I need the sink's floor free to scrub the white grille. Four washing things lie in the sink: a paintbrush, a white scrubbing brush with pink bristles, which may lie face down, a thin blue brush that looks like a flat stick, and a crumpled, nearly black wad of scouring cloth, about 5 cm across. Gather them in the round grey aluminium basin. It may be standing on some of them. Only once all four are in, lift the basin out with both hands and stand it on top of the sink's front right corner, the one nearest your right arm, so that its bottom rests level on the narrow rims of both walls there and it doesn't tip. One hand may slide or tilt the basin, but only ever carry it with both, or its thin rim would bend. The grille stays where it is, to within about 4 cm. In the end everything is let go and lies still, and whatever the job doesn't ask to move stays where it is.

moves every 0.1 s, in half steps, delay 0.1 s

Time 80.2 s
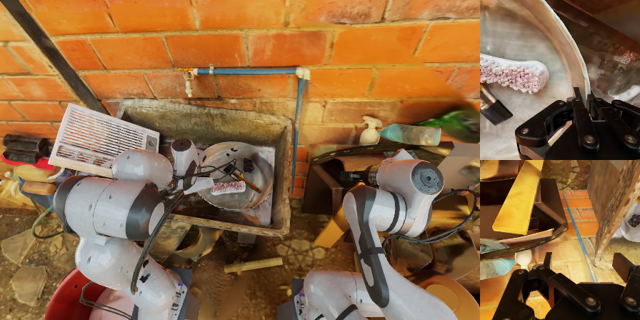C558 R602698358503588548400499508089e575656211 L455777386504600502405505471012e434631304

L501518492500506496490
L501516492500504496490
L501516490500504496490
L501514490
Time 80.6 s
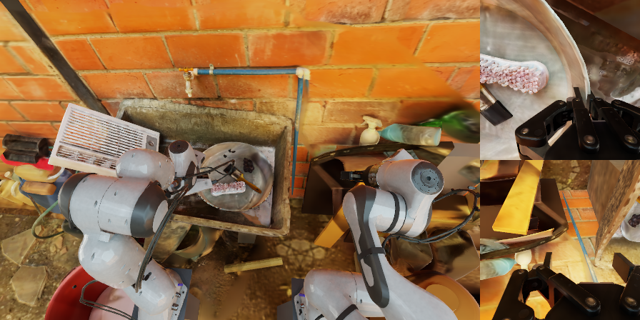C558 R602698358503588548400499508089e575656211 L455780386507600502405507471012e436632306

L501512490
L503508490
L503506490
L503506490
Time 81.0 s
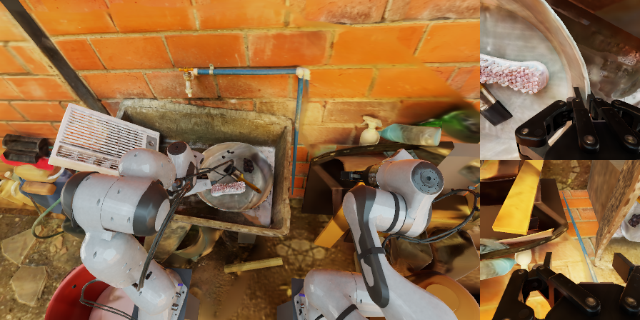C558 R602698358503588548400499508089e575656211 L455781386508600503405508471012e436632306

L503506490
L503506490
L503504490
L503504490
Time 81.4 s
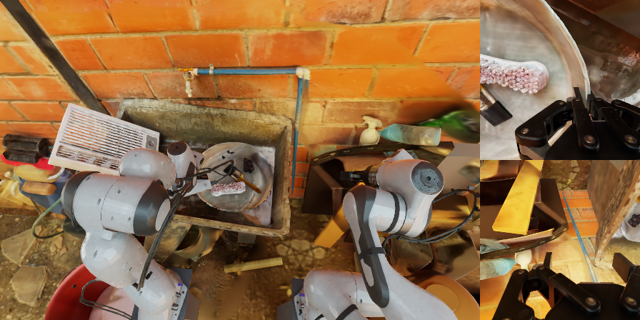C558 R602698358503588548400499508089e575656211 L455781386508600503405508471012e437632306

L503502492
L502502494
L502500496
hold
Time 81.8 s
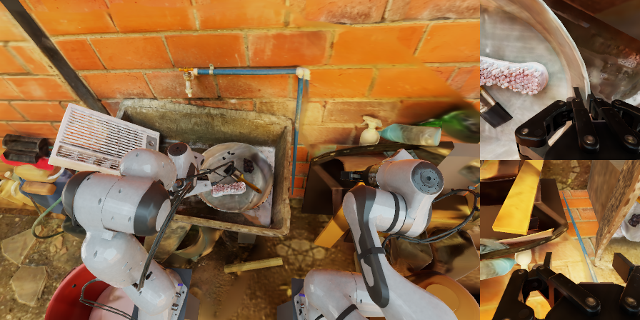C558 R602698358503588548400499508089e575656211 L455781385508600502404508472012e437632306

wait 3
L502488500
L504478500498500504490
L511474487498496506490
L518470473495488508490
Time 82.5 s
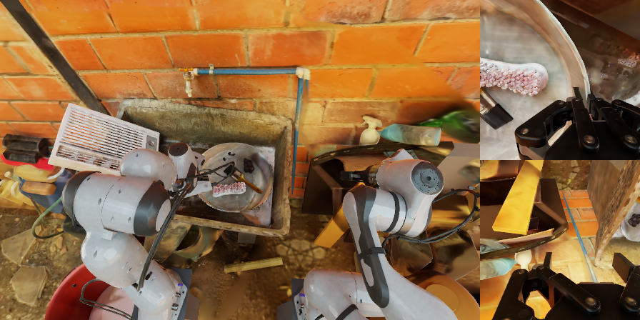C558 R602698358503588548400499508089e575656211 L456781385506600502404507474013e436632306

L525474458496480506490
L528478448498476502490
L519482455498478500490
L517484459498480500490
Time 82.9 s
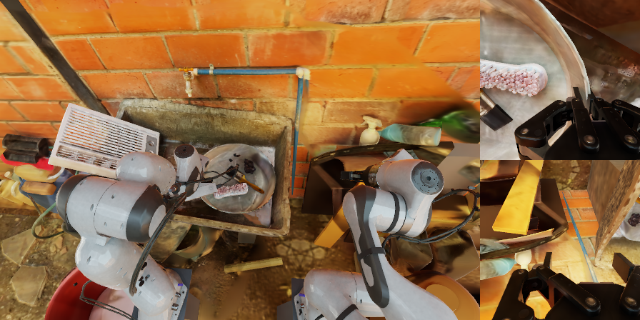C558 R602698358503588548400499508089e575656211 L459780379504600501406504467013e435631303

L515484465500482500490
L515486467500482500490
L512486473502484500490
L508492479502486498490
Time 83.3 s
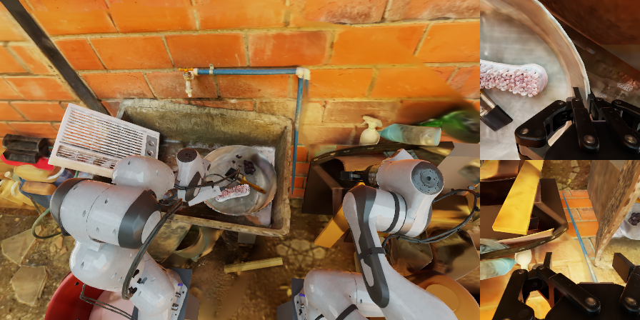C558 R602698358503588548400499508089e575656211 L462779375504600500408504462013e433630300

L503496482504488498490
L501500484504488496490
L501500488504488496490
L499502490504490496490
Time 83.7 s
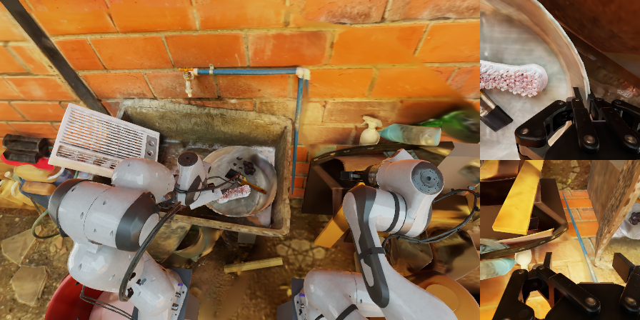C558 R602698358503588548400499508089e575656211 L463780373505600502408505460013e433630300

L499504492504490494490
L498502496502490494490
L496498500502492496490
L496494504502494498536
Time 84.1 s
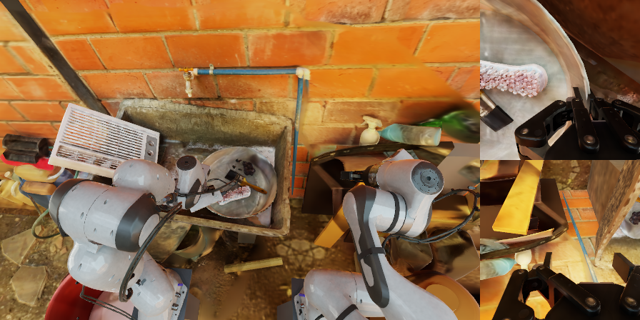C558 R602698358503588548400499508089e575656211 L463782371506600503409507459013e433630300

L496494506502494498536
L496494506502494498535
L495492510502494498525
L495492512502494498515
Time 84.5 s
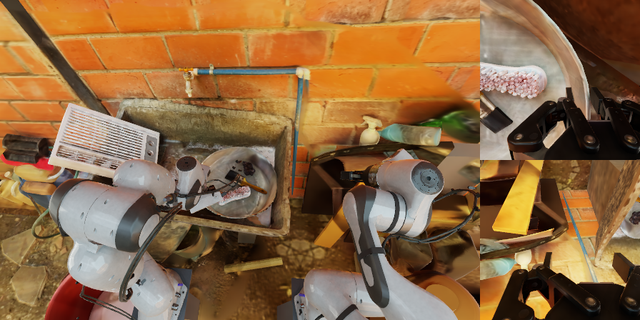C558 R602698358503588548400499508089e575656211 L463782371506600502409507459043e433630299

L495492512502494498505
L497492510502494498500
L499494508502494498500
L500496504
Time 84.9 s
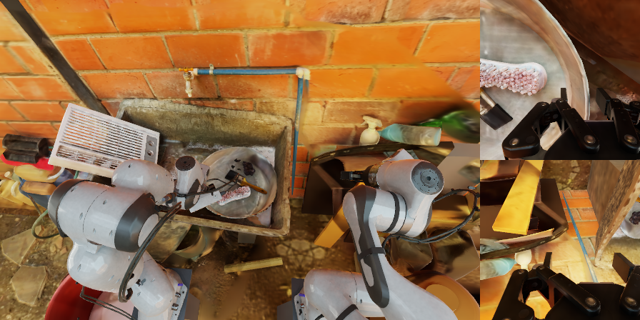C558 R602698358503588548400499508089e575656211 L462781372507600504410508458049e432630299

hold
hold
hold
hold
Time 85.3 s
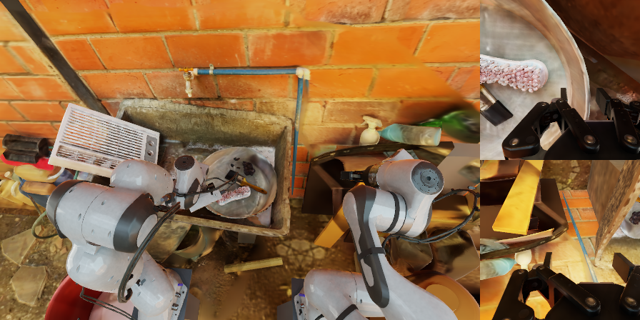C558 R602698358503588548400499508089e575656211 L462781372507600504410508456049e432630299

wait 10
L500480500
L498458498
L492420503500508500500
L484388505498514502500
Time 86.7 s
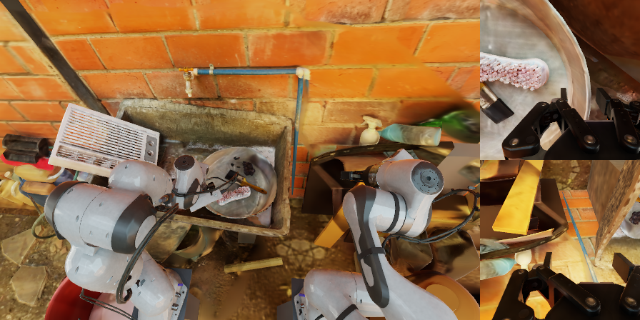C558 R602698358503588548400499508089e575656211 L463778373507600505410509457049e429630296

L472394528496524502500
L462410553498530504500
L459438563498534506500
L450466574495538510500
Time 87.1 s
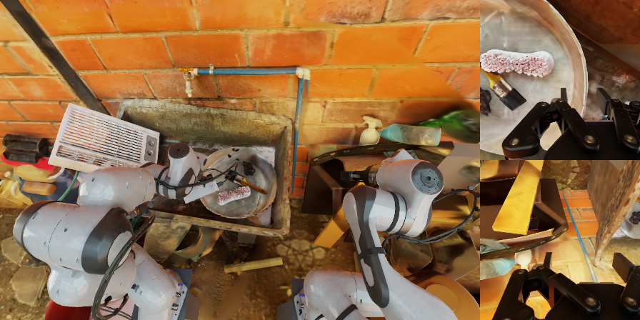C558 R602698358503588548400499508089e575656211 L461764378510599505407511466049e422629289

L448484582493540512500
L449496584493540512500
L453506591493540512500
L457512593491542511500
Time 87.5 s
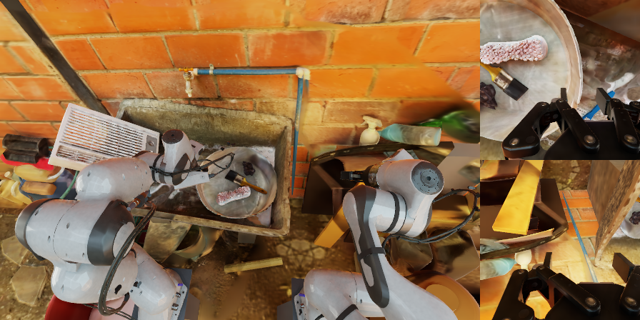C558 R602698358503588548400499508089e575656211 L454761389508600505402509482049e424629293

L461514589491540511500
L461518593491540511500
L461520595491540509500
L461520589491538509500
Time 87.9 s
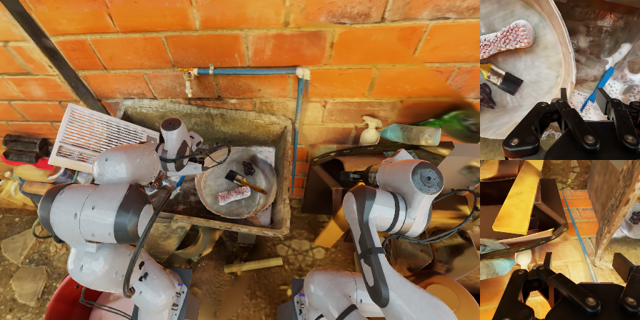C558 R602698358503588548400499508089e575656211 L449762401506600504400506499049e431631303

L459526591491540509500
L457528589491540509500
L457528585491538509500
L467524566491528507500
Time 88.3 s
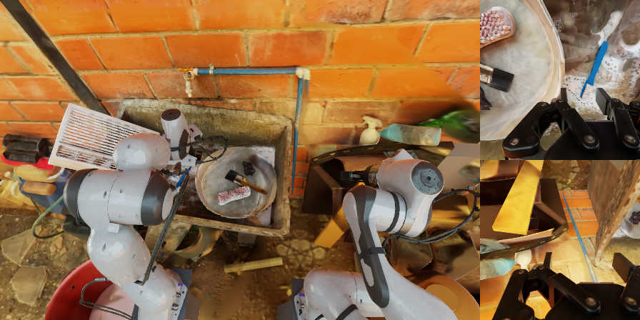C558 R602698358503588548400499508089e575656211 L445765413504600503401503515049e438634312

L474526552492526505500
L483528541492524503500
L485528535492522503500
L486526531492520503500
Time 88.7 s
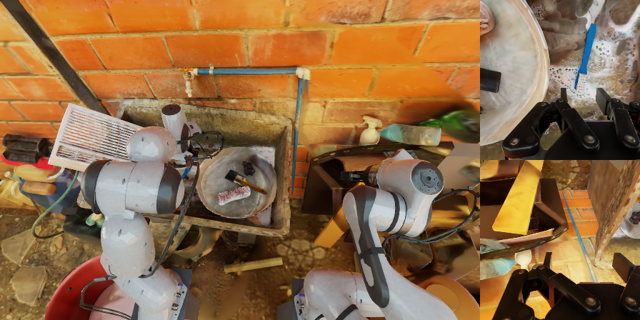C558 R602698358503588548400499508089e575656211 L442769419502600502403501525049e442638319

L486524527494518504500
L488520523494516502500
L488518521494516502500
L488516521494514502500
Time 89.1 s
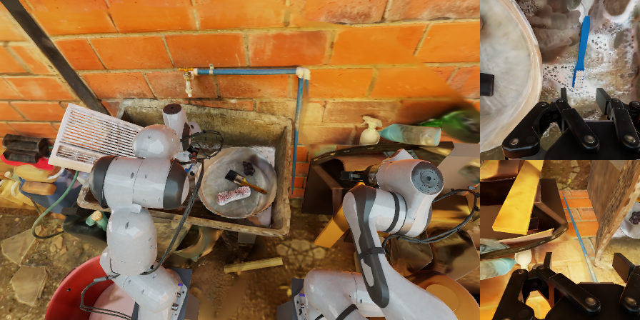C558 R602698358503588548400499508089e575656211 L441771422501600502405500530049e444640323

L488516521494514502500
L490514519494512502500
L493512513494510502500
L493508510494508500500
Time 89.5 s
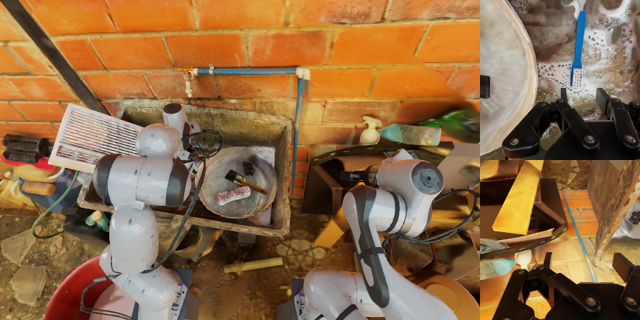C558 R602698358503588548400499508089e575656211 L440773424500600502406499533049e444641325

L495506508494508500500
L494504506494508500500
L494504506494506500500
L496504504494506500500
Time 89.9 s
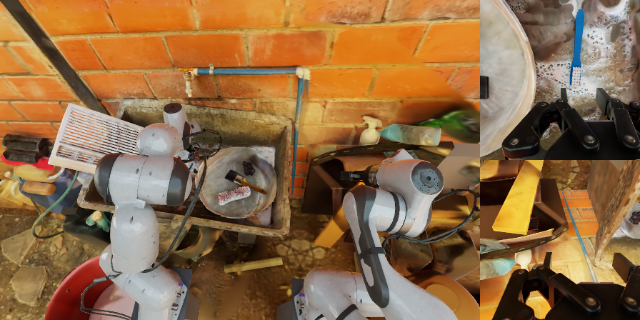C558 R602698358503588548400499508089e575656211 L440773424500600501406500535049e445642326

L498504504
hold
hold
hold
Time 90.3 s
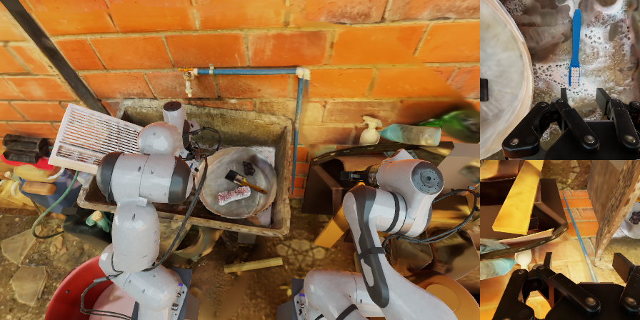C558 R602698358503588548400499508089e575656211 L439774425500600499407500536049e445643327

hold
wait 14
L498516494500498500495
L497534492502498500495
L495562492
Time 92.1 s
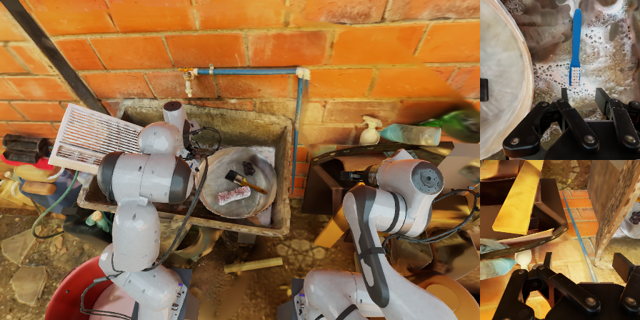C558 R602698358503588548400499508089e575656211 L439774424501600499407501536043e445644328

L494582496
L492588501506502504500
L491586507506502504500
L493574510506502504500
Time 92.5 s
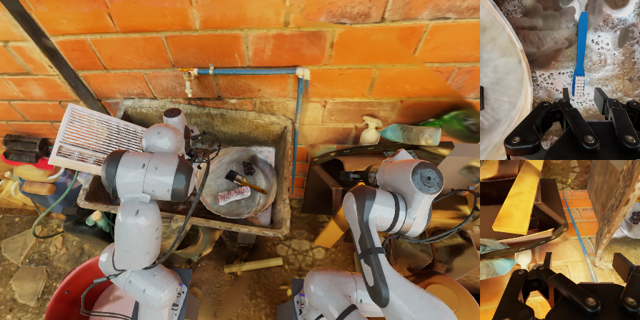C558 R602698358503588548400499508089e575656211 L439782422501600498406502535043e446645330

L495562514506502504500
L495548514504502504500
L495540516
L495534518506502502500
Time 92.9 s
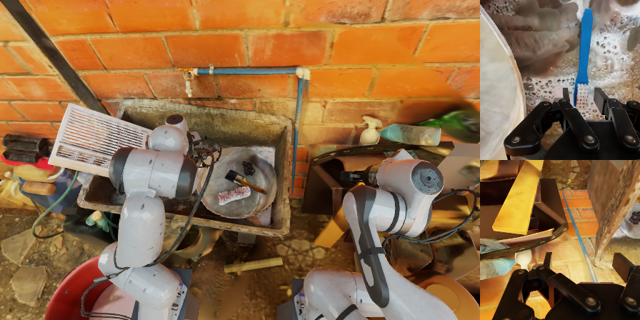C558 R602698358503588548400499508089e575656211 L439790421500600498406501535043e448649334

L494532520506502502500
L496530520506502502500
L497530518506502502500
L496530520506502502500
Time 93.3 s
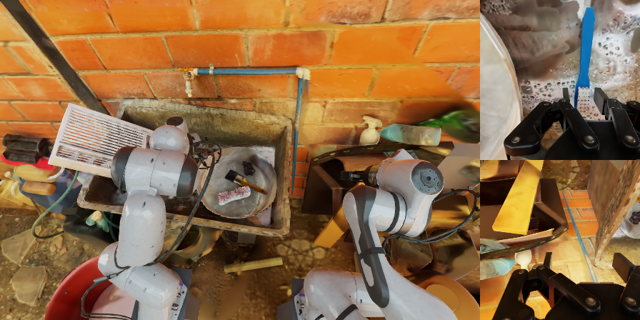C558 R602698358503588548400499508089e575656211 L439793421501600498406501535043e448650335

L496528520
L495526518
L496522520
L496518520
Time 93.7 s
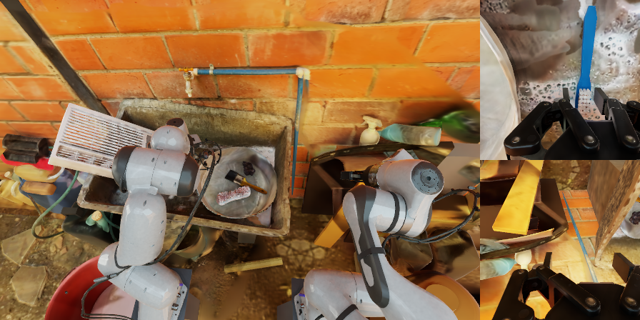C558 R602698358503588548400499508089e575656211 L439794421501600499406501535043e448651336

L496516520504502502460
L496518520504502502460
L497518518504502502461
L497516516504502502471
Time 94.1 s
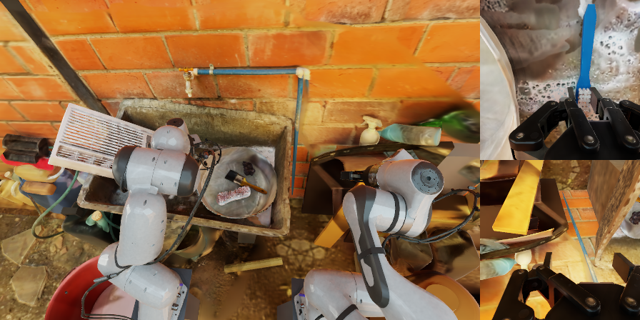C558 R602698358503588548400499508089e575656211 L439794422501600500406501535019e448651336

L499518510502502502482
L500518506502502502487
L498518506502502502487
L498518506502500502488
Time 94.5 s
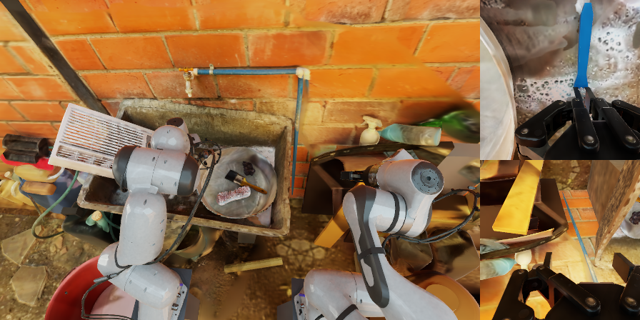C558 R602698358503588548400499508089e575656211 L439794423501600500407501536013e448651337

L498518506
L498518504
L498518504
L498518504
L500494502
L500468498
L502438498
L506406494
L526376480
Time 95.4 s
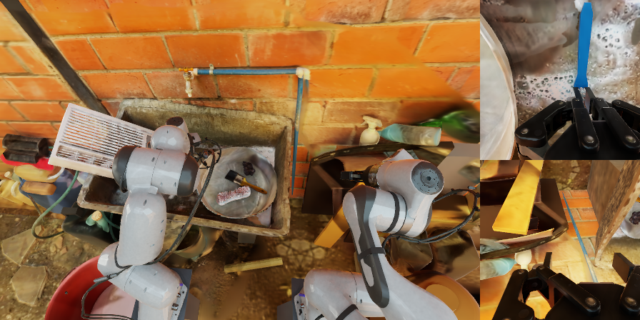C558 R602698358503588548400499508089e575656211 L439791425501600502407500537013e448649334

L545356461
L575362440494498502490
L594378423494496502490
L595416415494492504490
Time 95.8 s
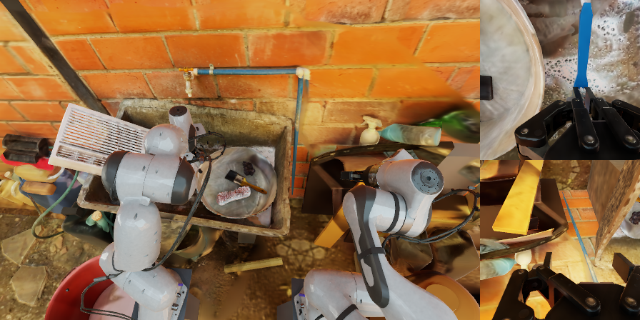C558 R602698358503588548400499508089e575656211 L449773424501600503407500538013e447643325

L589448415494488504490
L579472418494486504490
L566500425494480506490
L562520431496476506490
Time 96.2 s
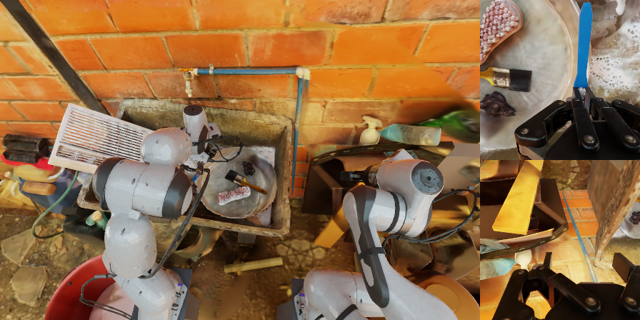C558 R602698358503588548400499508089e575656211 L465768416502600502406501534013e447638318

L559534438496474506490
L548554452500474504490
L535568465500472504490
L522576474502474504490
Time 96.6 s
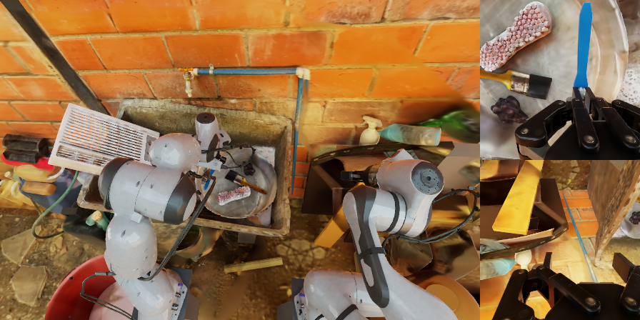C558 R602698358503588548400499508089e575656211 L474774409501600500403501524013e451639318

L514566481500476504490
L509556487502480502490
L507546492502484502490
L504536494502486500490
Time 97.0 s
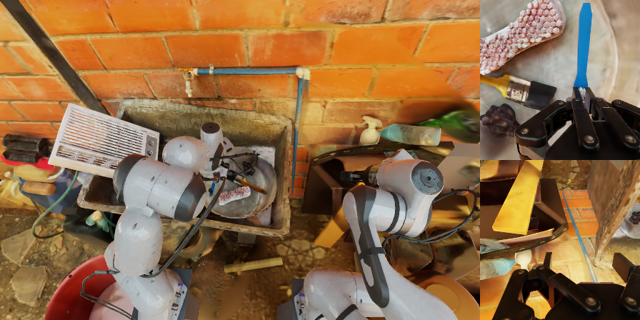C558 R602698358503588548400499508089e575656211 L476784407500600500401500516013e455643321

L502530494502486500490
L502522496502488500490
L500518498502490502490
L500516498500492502490
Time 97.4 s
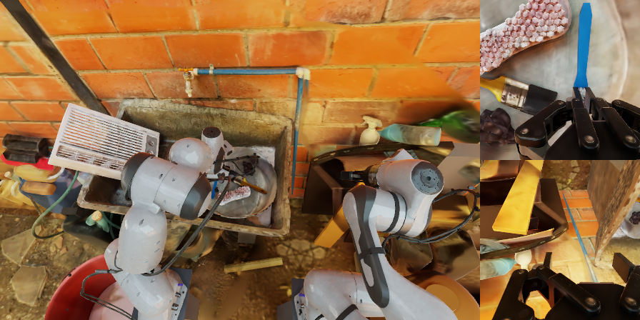C558 R602698358503588548400499508089e575656211 L476789407500600500401500513013e458645323

L500516498500492500490e497506510
L502512500502494500490e495504510
L502508502502494500490
L500504502502494500490
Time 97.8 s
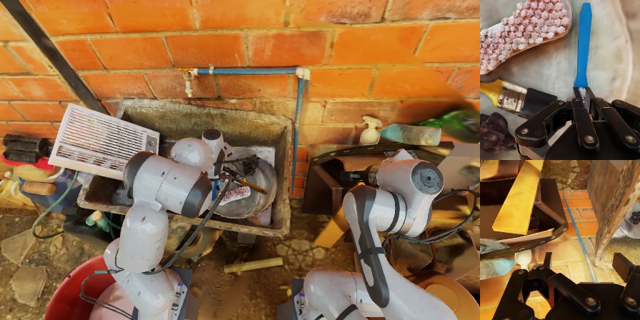C558 R602698358503588548400499508089e575656211 L476792406500600500401500513013e458646325

L500502502502494502524
L502500502502494502524
L502498502502494502523
L502498502502494502513
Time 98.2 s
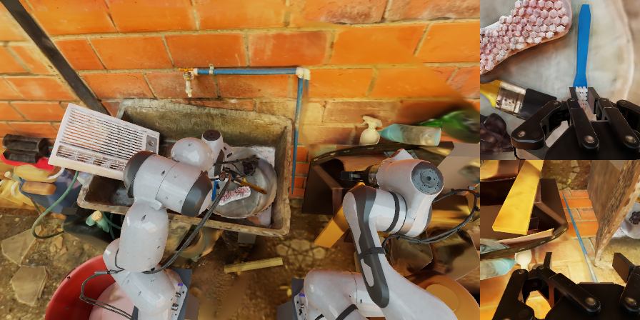C558 R602698358503588548400499508089e575656211 L476792406500600500401500512033e458646325

hold
hold
hold
hold
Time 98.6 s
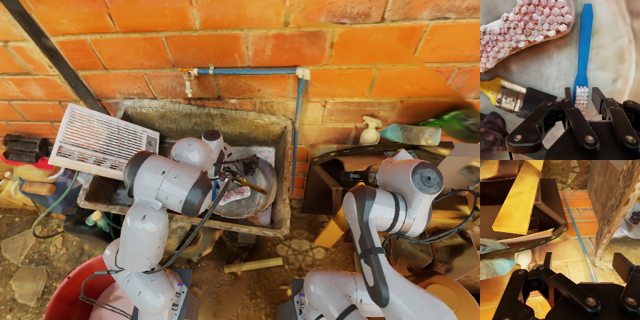C558 R602698358503588548400499508089e575656211 L476792407500600500401500510037e458646325

hold
hold
hold
hold
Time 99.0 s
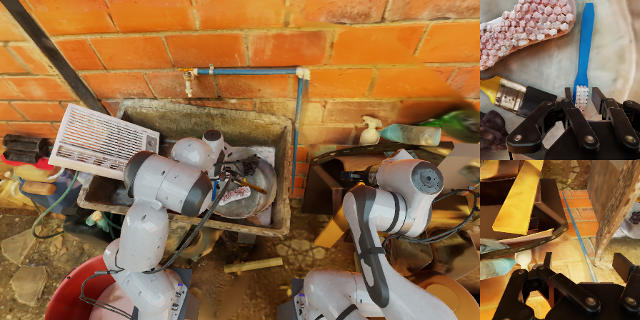C558 R602698358503588548400499508089e575656211 L476792407499600501400499509037e458646325

hold
hold
hold
hold
R487512513498496500461 L498474498
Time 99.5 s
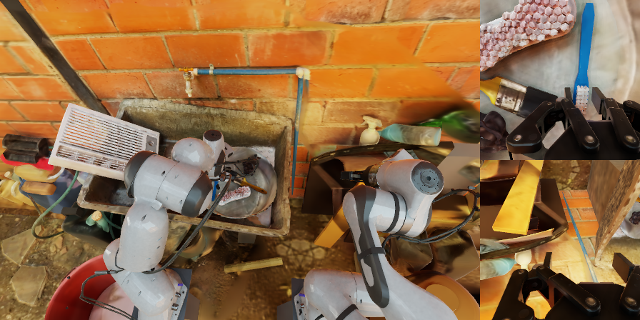C558 R602698358503588548400499508089e575655211 L476792407499600501400499510037e458646325

R474526528494490502461 L498452498
R456540547492484501464 L499422492
R443552562490478503474 L497402482
R436556571488476503483 L496390468494500498500
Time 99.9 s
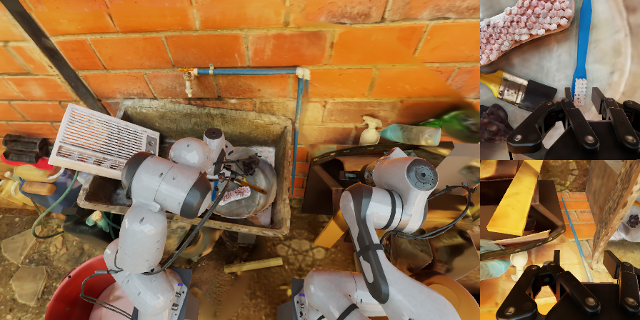C558 R599701361502589546400500504063e577653213 L476787409498600503401498510037e457644323

R453544559490482503493 L493414463494500498500
R455540561490482503500 L489426439492500497514
R453538565490482503500 L484434419492500497514
R444540570490478503500 L483434402492500497510
